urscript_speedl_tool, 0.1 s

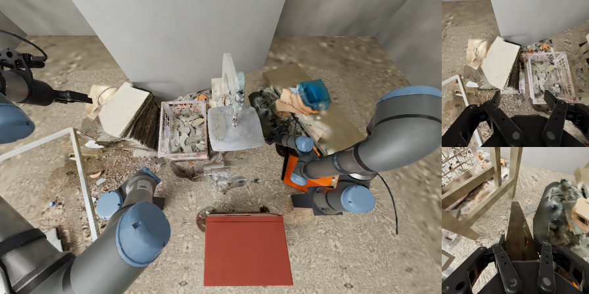R 354 850 447, -28 77 57, 82 -12 56, 61. L -542 421 366, -4 86 51, 100 2 4, 87. Camera 1154, 1 92 39, 100 -1 0

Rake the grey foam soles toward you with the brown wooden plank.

speedl(in_tool([-0.064, -0.039, -0.068, 0.64, -0.04, -0.82]), a=5) # right
rq_move(193) # right
speedl(in_tool([0.000, 0.000, 0.000, 0.00, 0.00, 0.00]), a=5) # left
rq_move(0) # left
